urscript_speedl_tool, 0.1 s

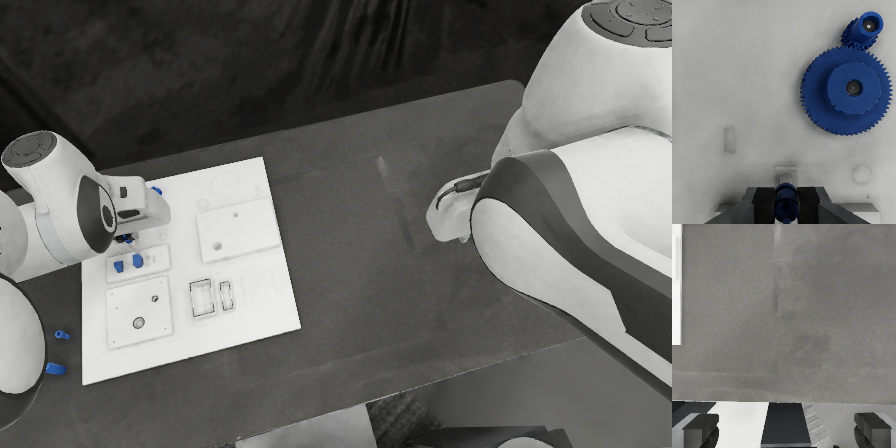R 198 474 228, 2 100 -3, 96 -1 29, 77. L -403 744 331, 0 100 0, 97 0 25, 12. Camera 790, -1 90 43, 100 1 0

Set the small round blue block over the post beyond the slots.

speedl(in_tool([0.000, 0.000, 0.000, 0.00, 0.00, 0.00]), a=5) # right
rq_move(1) # right
speedl(in_tool([0.003, 0.000, 0.013, 0.00, 0.00, 0.00]), a=5) # left
rq_move(231) # left
